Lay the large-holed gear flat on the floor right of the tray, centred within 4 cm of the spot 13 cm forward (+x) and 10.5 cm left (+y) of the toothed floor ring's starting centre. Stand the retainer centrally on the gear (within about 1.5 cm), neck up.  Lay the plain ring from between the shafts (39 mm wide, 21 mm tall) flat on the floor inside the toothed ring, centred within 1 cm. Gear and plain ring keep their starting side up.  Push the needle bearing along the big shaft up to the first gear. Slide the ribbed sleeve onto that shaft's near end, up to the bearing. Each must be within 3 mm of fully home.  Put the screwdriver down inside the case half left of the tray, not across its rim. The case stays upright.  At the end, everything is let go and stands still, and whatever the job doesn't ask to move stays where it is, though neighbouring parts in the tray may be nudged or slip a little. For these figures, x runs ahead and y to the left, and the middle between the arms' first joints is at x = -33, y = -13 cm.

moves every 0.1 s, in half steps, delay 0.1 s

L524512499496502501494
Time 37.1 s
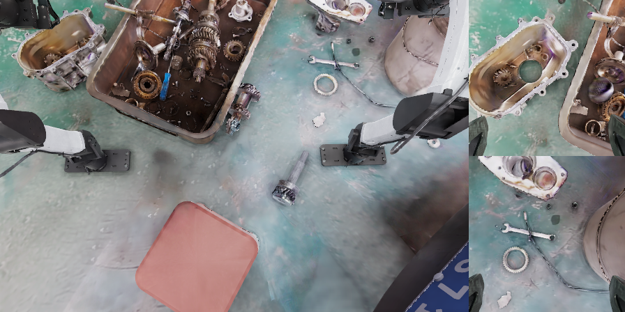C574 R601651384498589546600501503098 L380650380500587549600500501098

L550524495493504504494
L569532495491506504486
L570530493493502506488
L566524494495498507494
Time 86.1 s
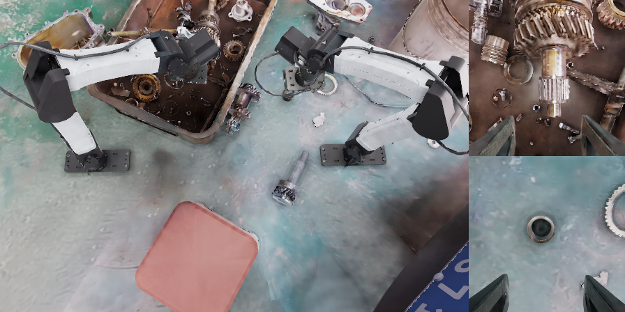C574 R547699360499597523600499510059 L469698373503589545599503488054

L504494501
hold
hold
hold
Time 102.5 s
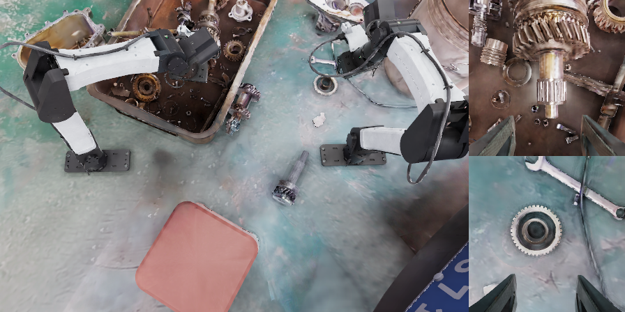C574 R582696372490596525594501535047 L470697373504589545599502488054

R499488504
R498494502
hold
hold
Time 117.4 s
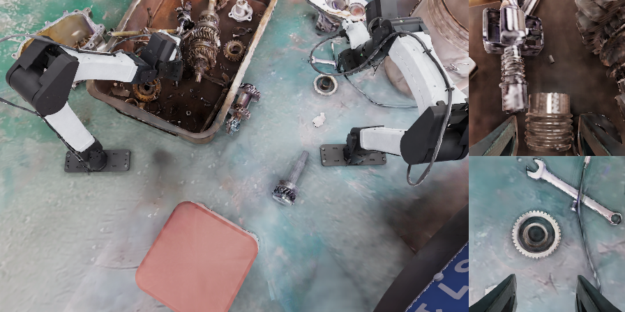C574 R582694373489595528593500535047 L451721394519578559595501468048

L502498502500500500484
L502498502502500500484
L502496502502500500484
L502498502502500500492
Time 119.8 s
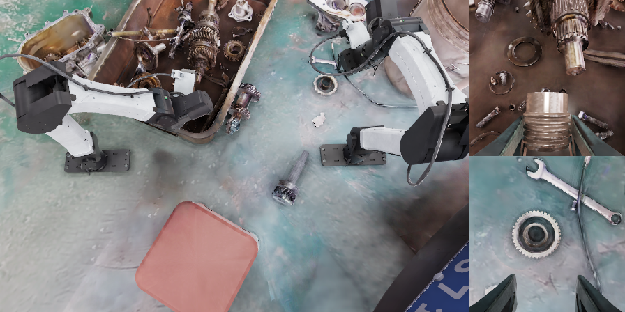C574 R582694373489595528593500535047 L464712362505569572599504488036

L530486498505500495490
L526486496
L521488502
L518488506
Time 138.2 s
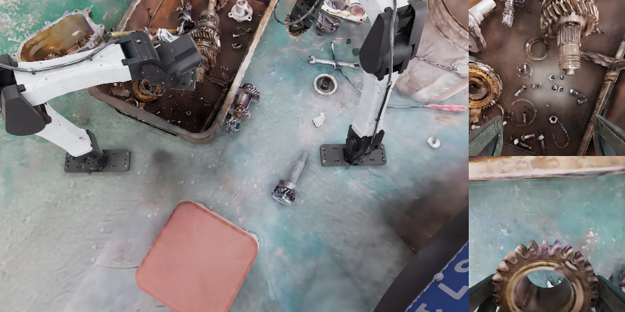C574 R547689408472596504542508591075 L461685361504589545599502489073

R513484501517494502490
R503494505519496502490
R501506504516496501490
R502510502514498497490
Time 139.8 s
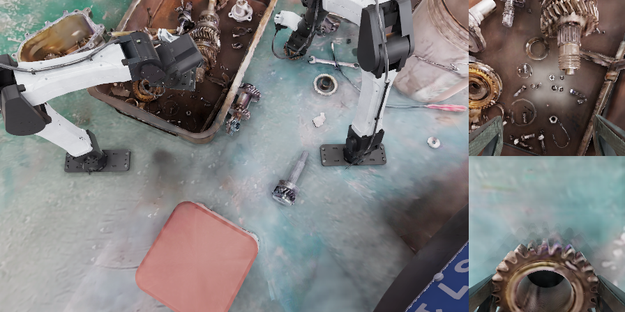C574 R550718407480598504539504592075 L461685361504589545599502489073

R492492512507500505490
R492498512507500505490
R492498510507500503490
R492498510507500503490
R492498512507500503490
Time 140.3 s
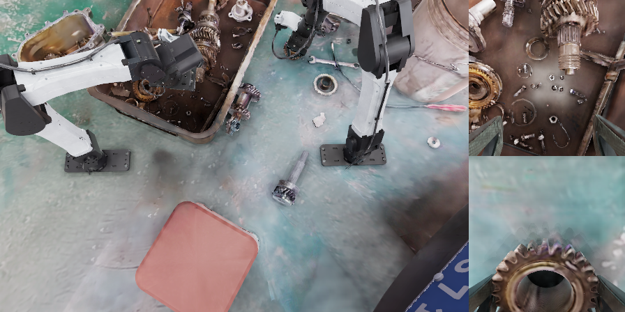C574 R550718407480598505539503592075 L461685361504589545599502489073

R492498510505500503490
R492498510505500503490
R492498512505500503490
R492498512505500503490
R492496510505500503490
R492498512505500503490
R492496512505500503490
R492496512505500503490
R492496512505500503490
R492498512505500503490
R494496510505500503490
R495496507505500503490
R497498505505500503520
R498496502505500503520
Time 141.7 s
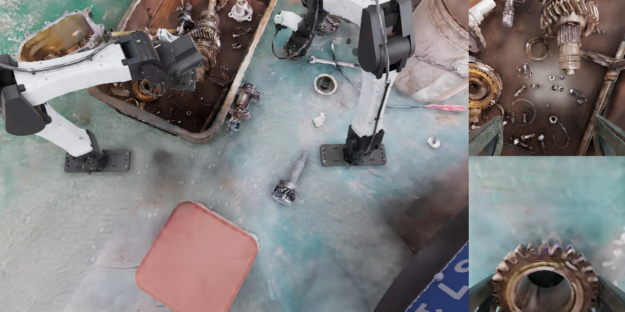C574 R550718407480598505539503592076 L461685361504589545599502489073

R500488502505500503516
R502476498
R500448502
R503424503505502503500
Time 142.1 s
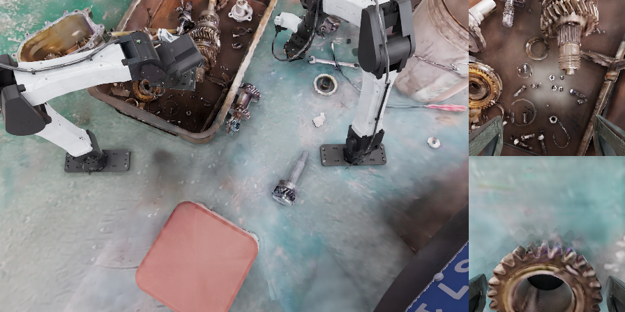C574 R550719407480598505539503592093 L461685361504589545599502489073

R499390516512510510500
R493360534522518516500
R489338541527530523500
R487330544529538529500
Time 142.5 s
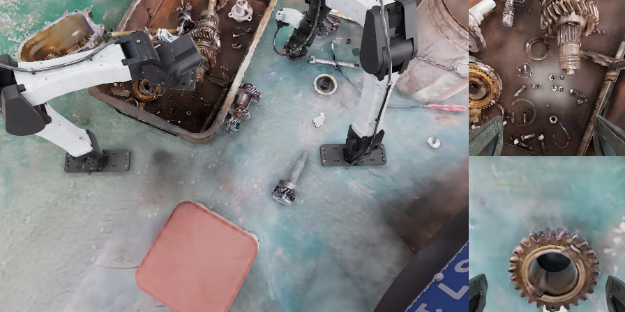C574 R550711406479598504543505590093 L461685361504589545599502489073

R479350543529544529500
R472370541526550527500
R451406546525552523492
R435428549525554521492
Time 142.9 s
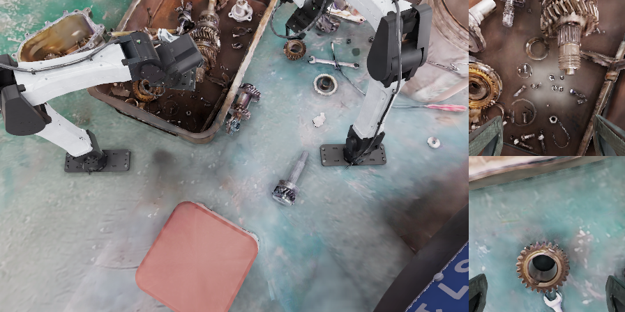C574 R547695412472594520560501580091 L461685361504589545599502489073

R448440532519540514495
R452450533517542511493
R449458546521546510493
R454462545521540510500
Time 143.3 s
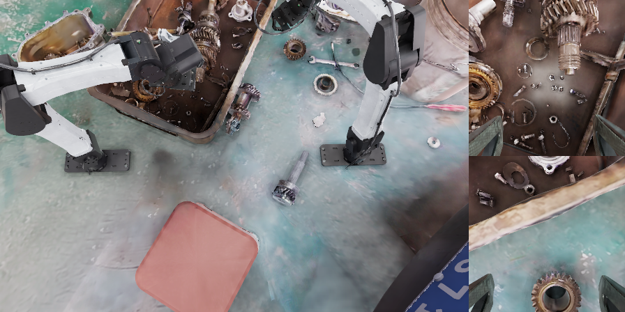C574 R537692416471590533574499567081 L461685361504589545599502489073

R452476541516542509493
R449482548516546507493
R457476546516540507500
R452476545518542508493
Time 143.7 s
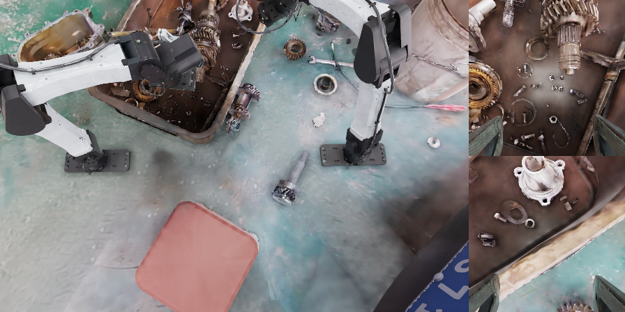C574 R526693421475587543584498554073 L461685361504589545599502489073

R450470552521546510493
R457468548520540508500
R458470542518538508493
R466468542518538508493
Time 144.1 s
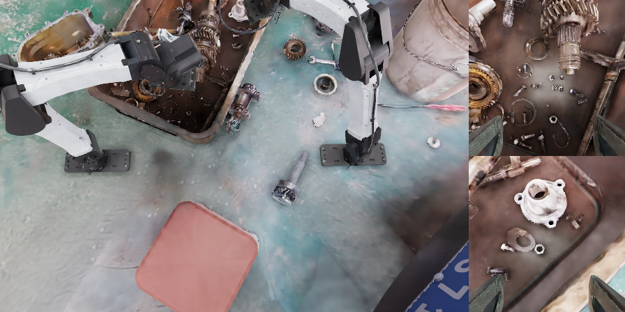C574 R517695425481584551592498539065 L461685361504589545599502489073

R466466542520536508500
R471468535518532506500
R484468528515524505500
R489466525513520505495
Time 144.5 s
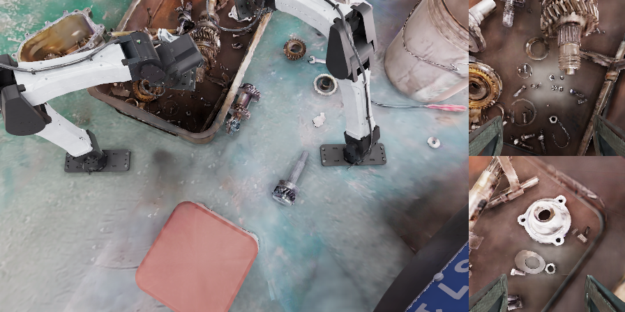C574 R511695429486581557597498526061 L461685361504589545599502489073

R493466524513518505495
R489468523511518504500
R486470519511516504500
R486470519511516504500
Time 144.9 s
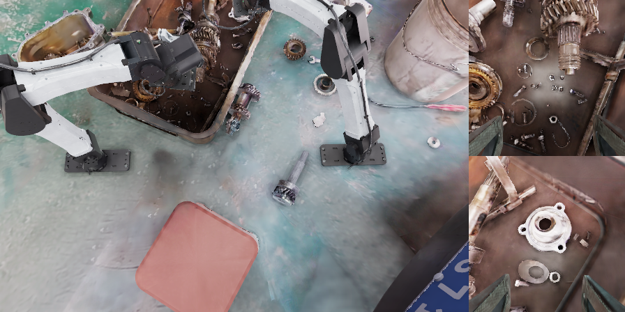C574 R509695432489579560598499519056 L461685361504589545599502489073

R488470519511514504500
R490468519511514504500
R497470515511510502500
R501468512509508502500
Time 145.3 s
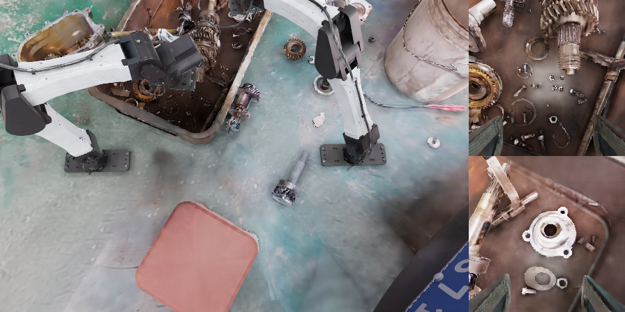C574 R506696433491578562599499515056 L461685361504589545599502489074

R503468512508506500500
R501468512509506502500
R500470510509506502500
R502476508506504501500
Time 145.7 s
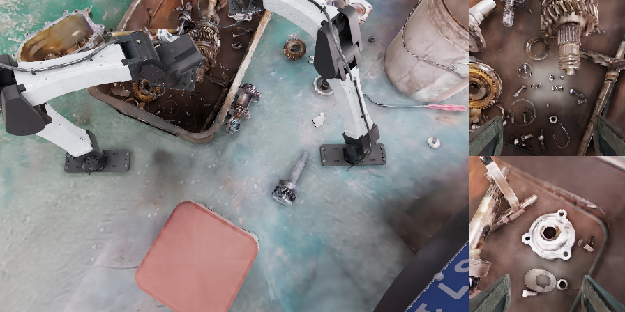C574 R506694434492577563599499513056 L461685361504589545599502489074

R501482504
R500488502
R500496500
hold
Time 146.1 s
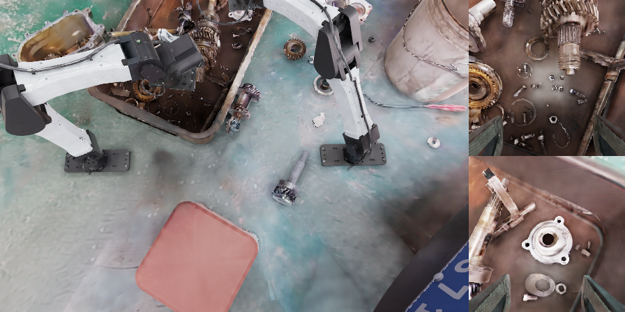C574 R506692434493576565599499511056 L461685361504589545599502489074

hold
R498512511
R497526523502500502500
R496550540
R499566551504500499500
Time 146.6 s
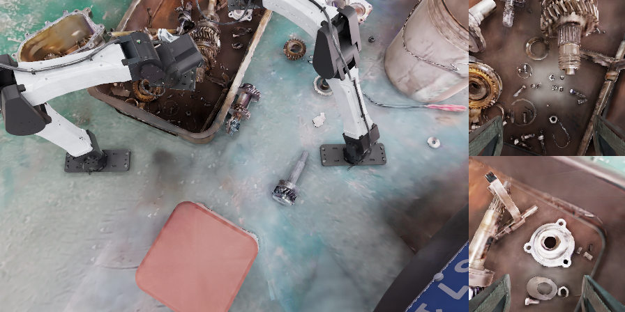C574 R505693436492575566599500511056 L461685361504589545599502489074

R502554538
R510548539
R511534543
R509528541
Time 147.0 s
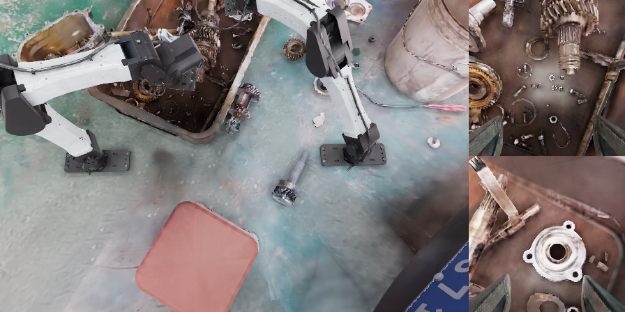C574 R503702441492574567599500511056 L461685361504589545599502489074

R509534533
R508534527
R507526523
R507524521
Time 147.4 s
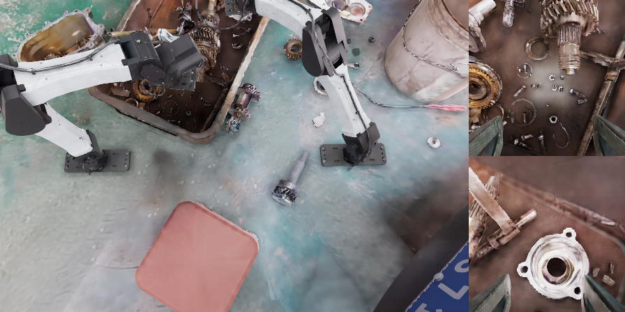C574 R503707444493574567599499511056 L461685361504589545599502489074

R507520521
R507520521
R508520519
R508520519
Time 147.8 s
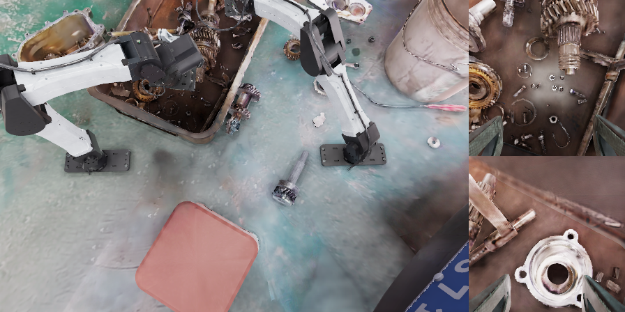C574 R503709446493574567599499511056 L461685361504589545599502489074

R508522519
R506520519
R507516515
R507510515
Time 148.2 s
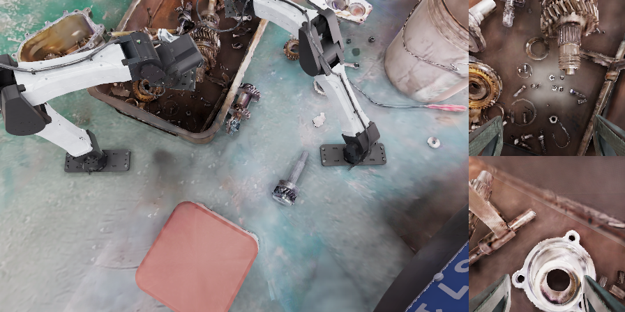C574 R503711447493574567599499511056 L461685361504589545599502489074

R509506512
R509506512
R509508512
R509508512
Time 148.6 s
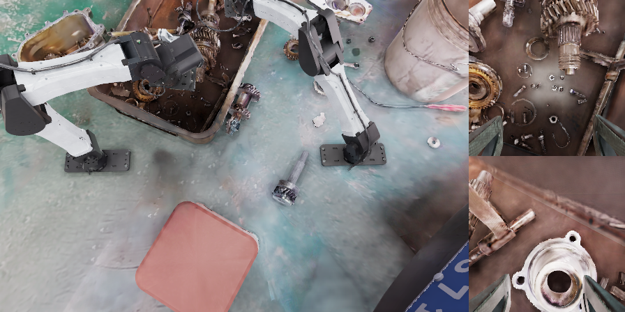C574 R503711447493574567599499511056 L461685361504589545599502489074

R508508509
R503506505
hold
R498502498
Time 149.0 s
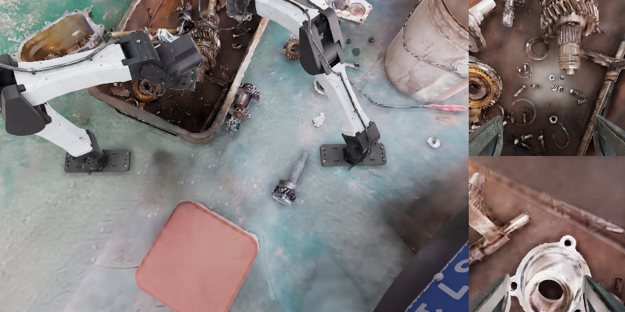C574 R504712449493574567599500512056 L461685361504589545599502489074

hold
hold
hold
R500498500502500500493
R500498500502500500493
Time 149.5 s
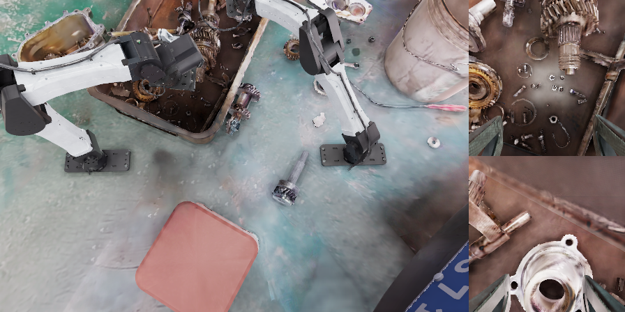C574 R504712449492574567599500512055 L461685361504589545599502489074

R502502498500500500486
R501502496500500498486
R501504496500500498486
R499504496500500500486
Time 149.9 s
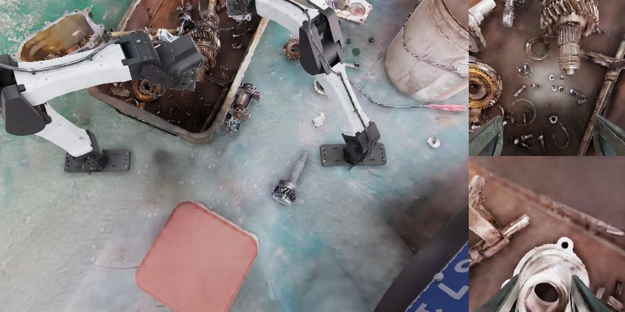C574 R504712449492573568599500512037 L461685361504589545599502489074

R501504496498500500486
R501504496498500500493
R501504496498500500493
R501492496500500500493
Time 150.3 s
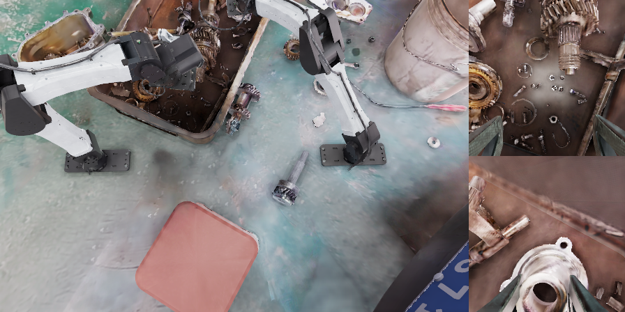C574 R504712449492573568599500512035 L461685361504589545599502489074

R501482496
R503458495502500500490
R503434497506500501490
R502402498515500503490
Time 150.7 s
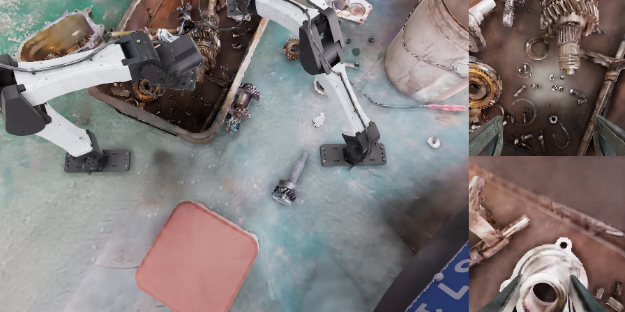C574 R505712449493573568599499512035 L461685361504589545599502489074

R502370500523500503490
R501342496530500506490
R498346498530500508490
R497330495533502509490
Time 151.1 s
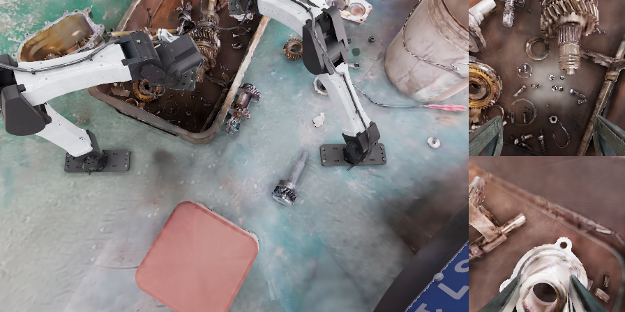C574 R506707448493572569599498512035 L461685361504589545599502489074

R499328478530502508490
R502358479524502505490
R501352469524502507490
R521358455520504506490
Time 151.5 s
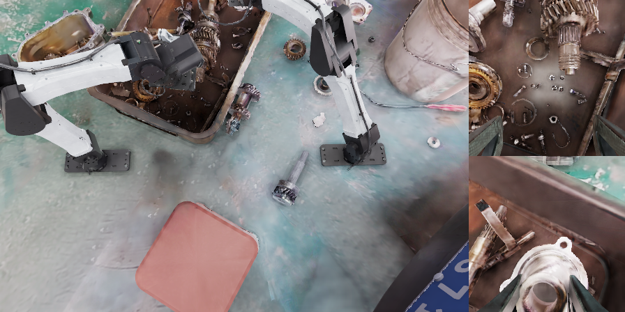C574 R505694445491566574599498513035 L461685361504589545599502489074

R538360441515504505490
R557372441513504505490
R568388446512504508490
R572410454510504506490
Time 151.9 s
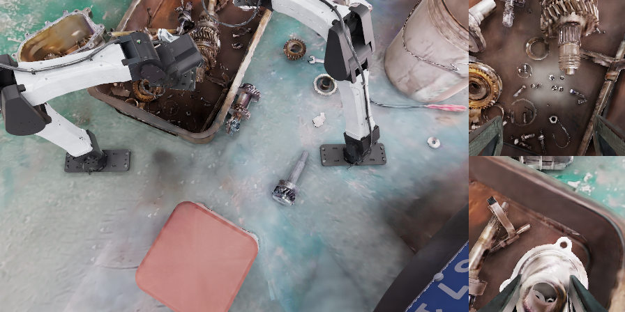C574 R511684436492566574599497514035 L461685361504589545599502489074

R574426462506504507490
R578436465504504507490
R585438465504504507490
R558434477508502507490
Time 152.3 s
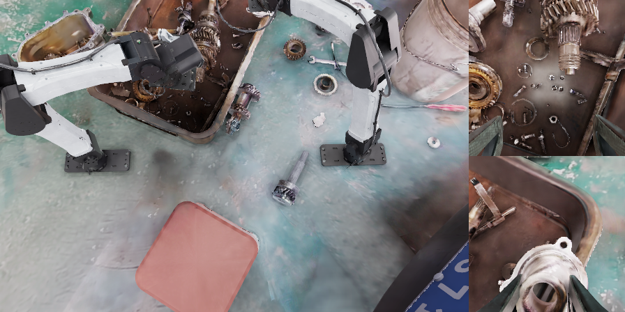C574 R522682427493569572599497513035 L461685361504589545599502489074

R554434476508500507490
R561442468506500507490
R575448461503500505490
R558444475508500507490
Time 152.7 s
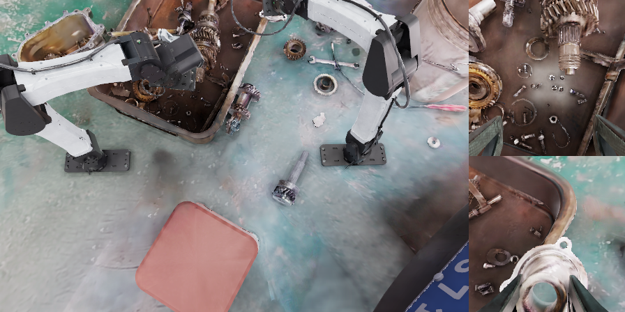C574 R532681422493572569599498513035 L461685361504589545599502489074

R556444476505500505490
R561452468
R575458461501500504490
R572470456
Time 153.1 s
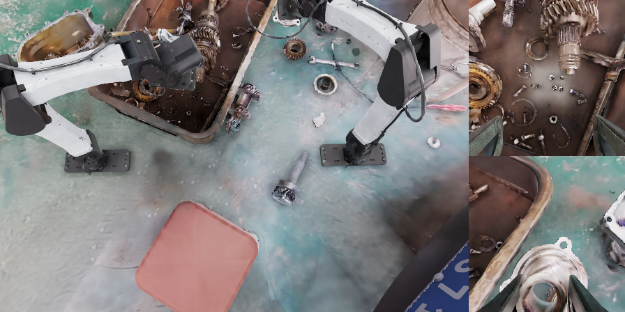C574 R542680416493574567599498512035 L461685361504589545599502489074

R562484454503498505490
R536484470505498505490
R510502481507498505490
R495516487509498504490
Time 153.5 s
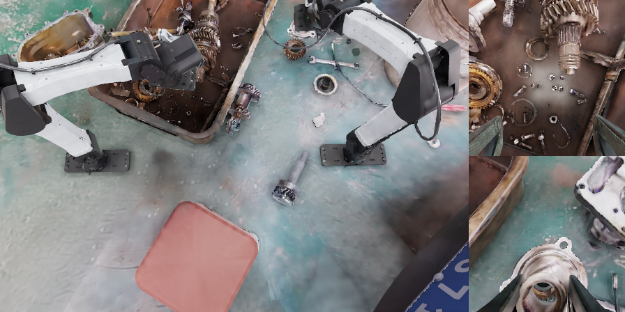C574 R552684409493576565599499512035 L461685361504589545599502489074

R494524481507500503490
R493518485509500504490
R487502495511502506490
R489494498511502506490
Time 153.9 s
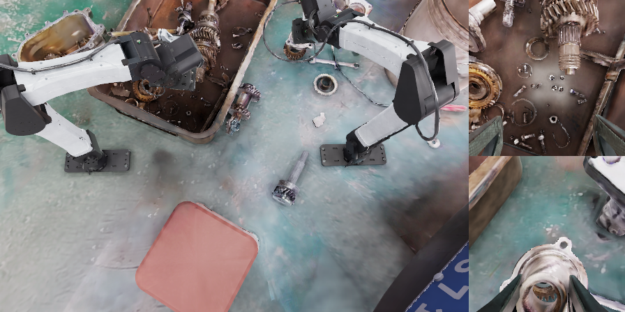C574 R552694406493577564599498513035 L461685361504589545599502489074

R490490500511504506490
R492490502511504504490
R495488503509506504490
R493486508509506502490
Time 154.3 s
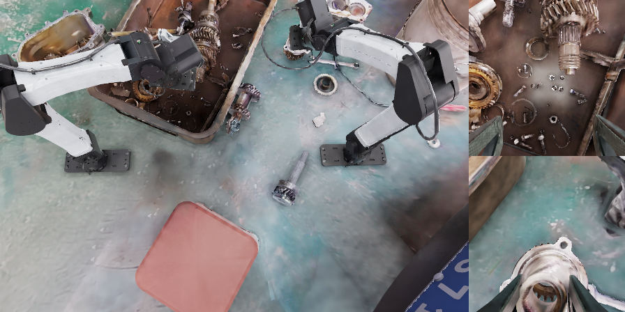C574 R550698404492576564599499514035 L461685361504589545599502489074

R494486511509506502490
R492490512509504502490
R494498510507504503490
R495496507506504501490
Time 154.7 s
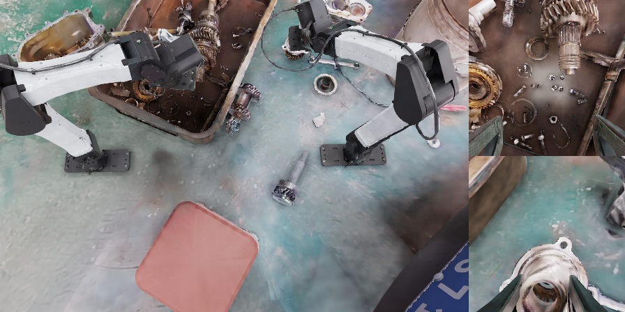C574 R550699405491575566599500514035 L461685361504589545599502489074

R495492507504504501490
R496486509506504501490
R496484509506504501490
R496484509506504501490
R496484509506504501490
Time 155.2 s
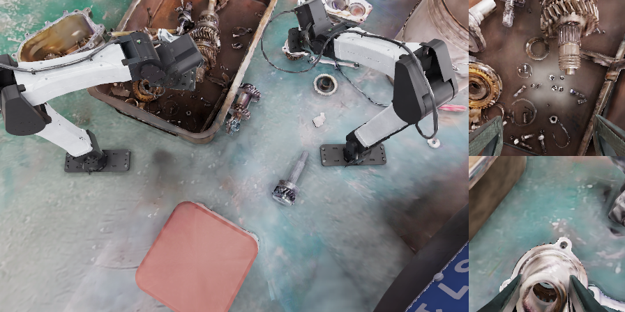C574 R550700405491575566599499514035 L461685361504589545599502489074

R496484509504504501490
R498486509504504501490
R496486509
R496486509
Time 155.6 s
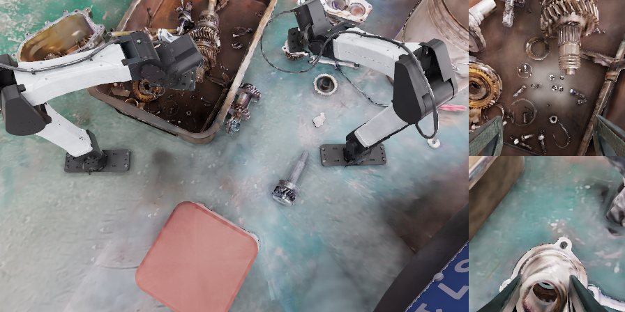C574 R550700405493574566599499512035 L461685361504589545599502489074

R495486507
R495488507
R497492503
R498496500
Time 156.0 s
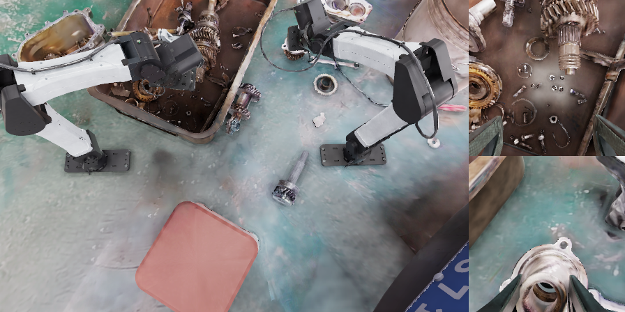C574 R549698406493573567599499511035 L461685361503589545599502489074

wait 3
R502508502
R503514505
R503516505
R506522501
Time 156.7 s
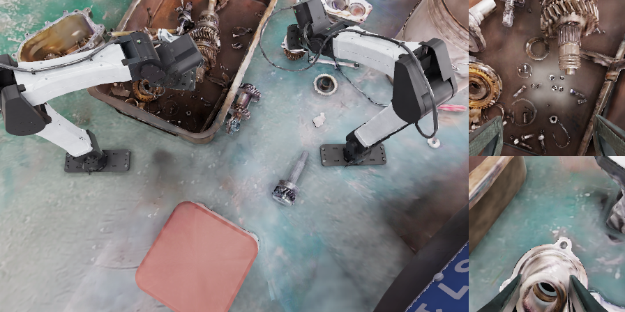C574 R549698406492573568599500511035 L461685361503589545599502489074

R508526498
R507530496
R511538494
R514542489493500497490
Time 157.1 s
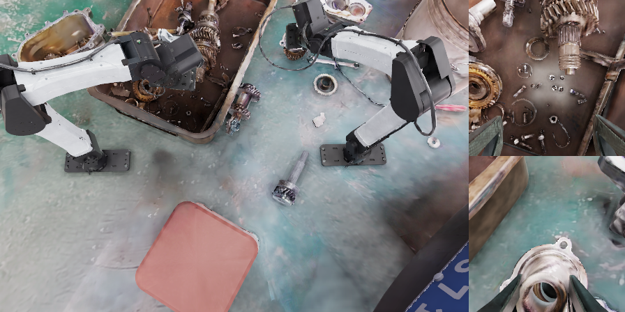C574 R548698408491571570599501511035 L461685361503589545599502489074

R514540487493498495490
R514534487493498495490
R512530487493498497490
R512530487493498497490
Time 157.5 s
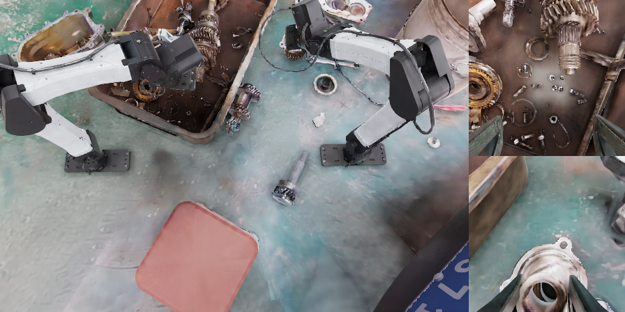C574 R548700408491571570599501511035 L461685361503589545599502489074

R512530487493498497490
R511530485493498497490
R508522488493498497490
R505512495
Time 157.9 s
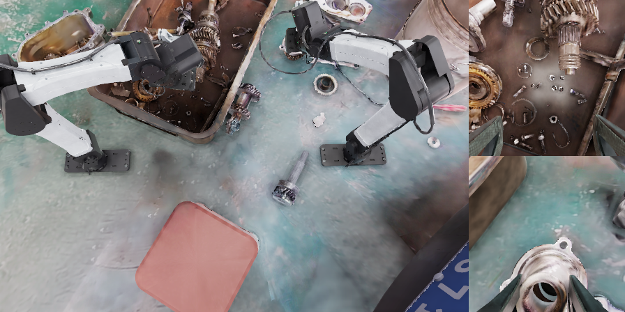C574 R548702407491572568599500512035 L461685361503589545599502489074

R504504499
R504504499
R504504499
R504502499
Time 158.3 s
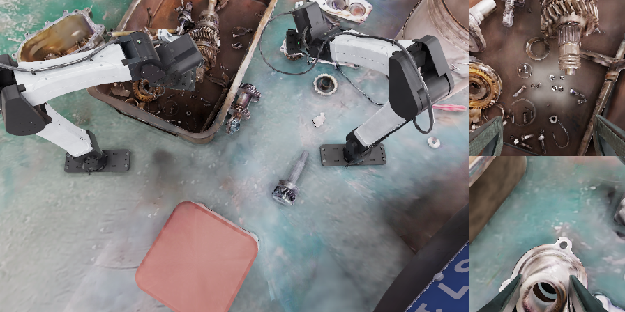C574 R549703406491573568599500512035 L461685361503589545599502489074

hold
hold
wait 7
R500500500500500500514
R500500500500500500508
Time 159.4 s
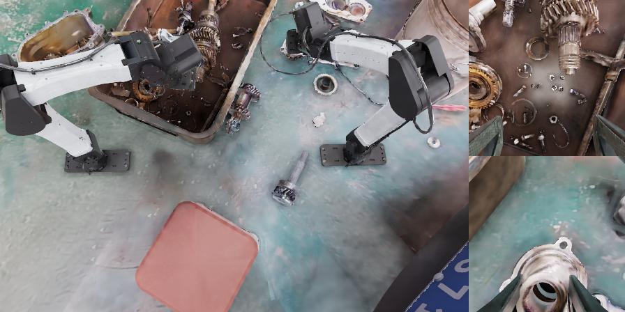C574 R549703406491573567599500513037 L461685361503589545599502489074

hold
hold
hold
hold
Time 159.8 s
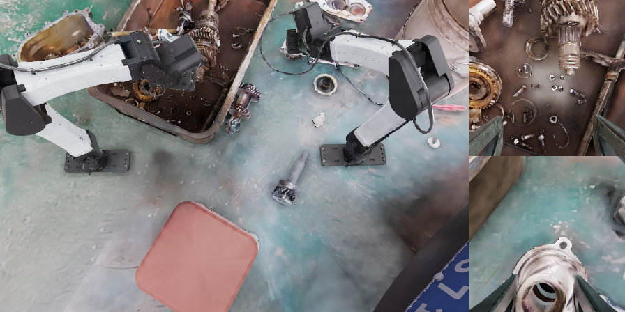C574 R549703406491573567599500513043 L461685361503589545599502489074

hold
R500496498500500500516
R500494498500500500516
R500480492502500500508
R501466487
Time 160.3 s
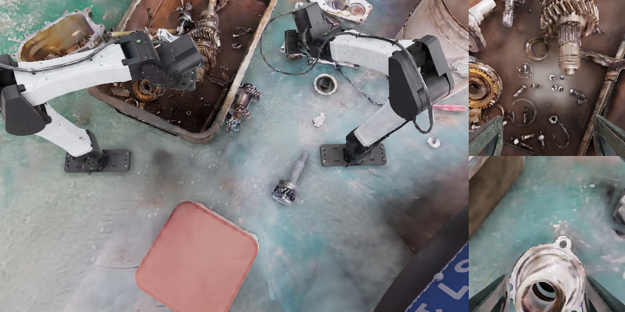C574 R549704406492574567599500513058 L461685361503589545599502489074

R500440473
R500414463507502505500
R499394449511502506500
R493382440514502509500
